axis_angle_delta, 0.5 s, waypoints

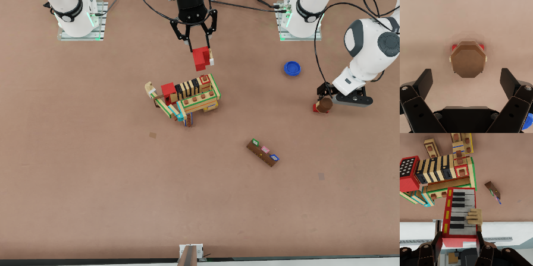R 377 33 365, 64 21 -74, -18 98 12, 50. L 428 561 93, 0 1 -100, -15 -99 -1, 88. Camera 885 16 1050, -32 2 -95, 1 100 2

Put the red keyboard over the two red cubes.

right position: -1.8 1.4 -4.8; rotation: -0.40 -0.38 0.83 12.2; gripper: 0.9
left position: 0.0 0.0 0.0; rotation: -0.53 0.84 0.09 0.2
